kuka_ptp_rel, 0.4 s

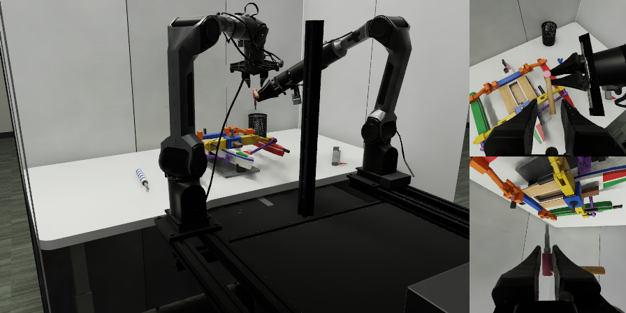R joints 13 83 -49 73 35 77, 337 -110 240, 50 69 -53, -84 52 -12, 12. L joints -60 95 -87 28 48 -40, 285 -60 296, 57 -39 -72, -54 -84 3, 28. Camera -816 626 453, 84 -46 -29, -49 -87 -1

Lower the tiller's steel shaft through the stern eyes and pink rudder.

R: PTP_REL {A1 0.24, A2 -0.03, A3 0.02, A4 0.04, A5 -0.21, A6 0.07}
R: GRIP(0.0)
L: PTP_REL {A1 0.09, A2 -0.11, A3 0.03, A4 -0.33, A5 -0.02, A6 0.05}
L: GRIP(29.0)
